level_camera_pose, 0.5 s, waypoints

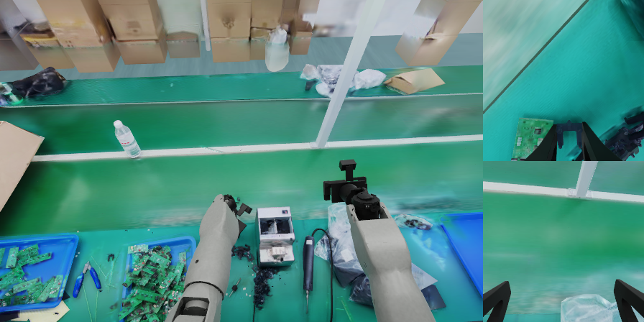R 345 719 441, 5 63 78, 99 -13 4, 89. L -22 963 338, 15 98 -14, 75 -21 -62, 21. Base. Camera 979, 0 80 60, 100 0 0
R586680360505563578599487504089 L495741334515598486575479438021 B500500500

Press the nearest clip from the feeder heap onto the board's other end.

L494740337516598486575478438011
